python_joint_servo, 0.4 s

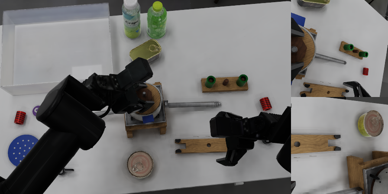R joints -46 -55 74 -92 -17 19 49, 419 -189 60, 1 50 -86, 100 0 1, 106. L joints -41 19 -44 -90 1 55 -51, 530 6 157, 22 -60 -77, -94 -34 0, 45. Camera 217 14 1034, 33 -1 -94, -3 -100 0
right.servo_j([-0.809, -0.961, 1.287, -1.602, -0.291, 0.325, 0.859])
right.gripper.move(0.106)
left.servo_j([-0.709, 0.336, -0.775, -1.570, 0.016, 0.961, -0.883])
left.gripper.move(0.045)

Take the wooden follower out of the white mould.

right.servo_j([-0.806, -0.905, 1.187, -1.760, -0.462, 0.662, 0.659])
right.gripper.move(0.107)
left.servo_j([-0.736, 0.352, -0.765, -1.642, 0.020, 1.042, -0.913])
left.gripper.move(0.028)
